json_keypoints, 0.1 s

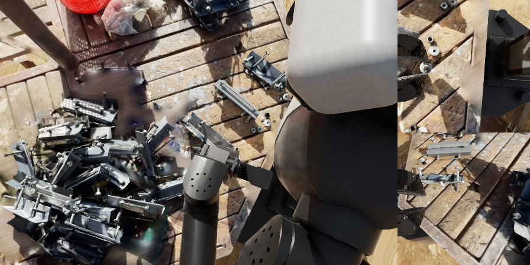R 157 -361 118, 4 50 -87, -18 -85 -50, 18. L 131 89 32, -16 -10 -98, -8 99 -9, 20. Camera 171 210 1165, 7 -15 -99, -90 -45 0
{"right": {"points": [152.4, -421.0, 221.9, 160.4, -344.9, 127.5, 153.6, -377.0, 108.7]}, "left": {"points": [150.2, 101.3, 149.8, 129.1, 109.4, 30.2, 132.5, 69.3, 33.7]}}

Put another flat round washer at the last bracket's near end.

{"right": {"points": [152.3, -420.7, 222.0, 160.4, -344.7, 127.5, 153.5, -376.9, 108.6]}, "left": {"points": [150.3, 96.8, 143.7, 130.5, 94.3, 25.0, 131.8, 74.5, 26.9]}}
